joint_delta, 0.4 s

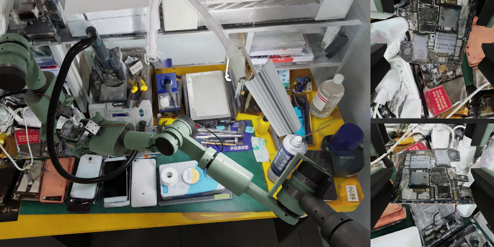R joints 153 -107 -133 -50 56 35 -22, 446 316 125, 26 86 -44, 96 -29 1, 63. L joints 23 51 -30 -105 -78 99 25, 454 351 139, 2 2 -100, -99 16 -2, 73. Camera 12 -50 941, 52 6 -85, 11 -99 0

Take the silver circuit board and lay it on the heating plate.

R500500500500500500500495 L482483483498474521493502
